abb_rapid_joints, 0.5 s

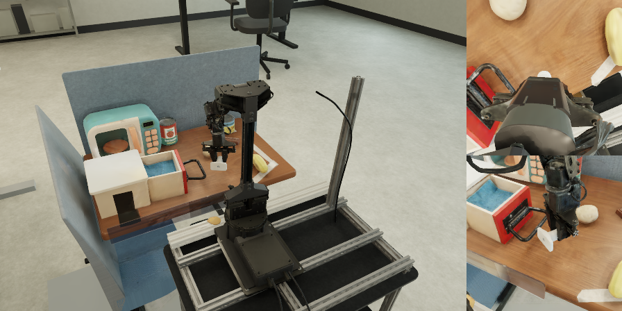R joints -5 0 36 -3 51 25, 246 -31 67, -2 0 -100, -49 -87 1, 18. Camera -517 258 652, 75 -33 -57, -40 -92 0
MoveAbsJ [-5.0,0.4,36.1,-3.3,50.8,25.2], vmax, fine, tool0;
g_MoveTo 18.4;

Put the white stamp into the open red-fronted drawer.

MoveAbsJ [-4.8,-0.7,35.2,-2.5,51.9,25.4], vmax, fine, tool0;
g_MoveTo 5.8;
